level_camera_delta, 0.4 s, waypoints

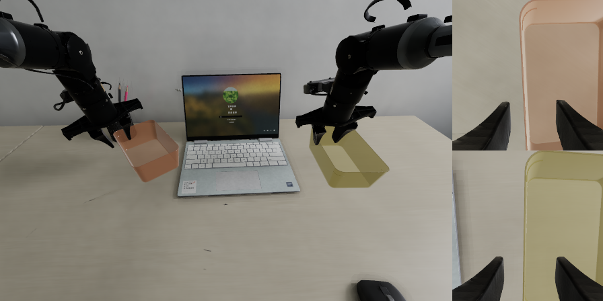R 248 295 400, 13 97 21, 99 -13 2, 40. L -273 291 400, -2 97 24, 79 -13 60, 37. Camera 392, -1 64 77, 100 1 0

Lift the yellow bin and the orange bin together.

R498550503500500500499 L498551499501498500501
